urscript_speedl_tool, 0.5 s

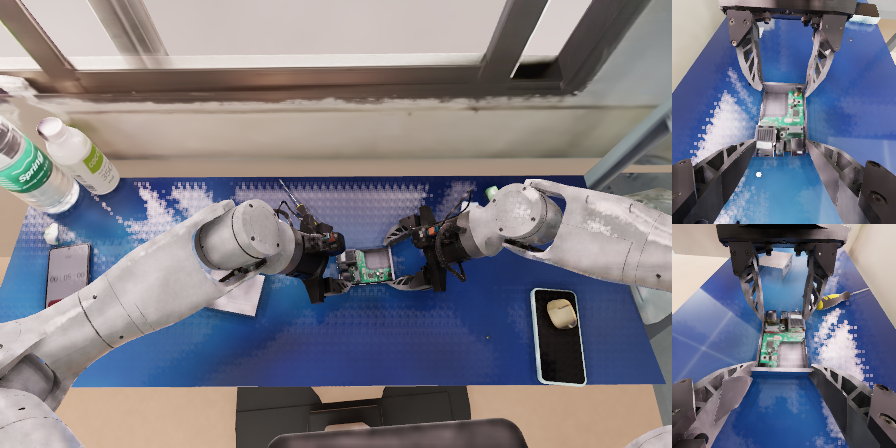R 103 775 235, -71 70 -6, -9 -1 100, 68. L 12 772 226, 57 82 8, 13 0 -99, 59. Camera 794, 0 93 37, 100 0 0

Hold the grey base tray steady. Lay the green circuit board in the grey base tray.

speedl(in_tool([0.000, 0.000, 0.000, 0.00, 0.00, 0.00]), a=5) # right
rq_move(77) # right
speedl(in_tool([-0.001, 0.000, 0.000, 0.01, -0.02, -0.01]), a=5) # left
rq_move(30) # left
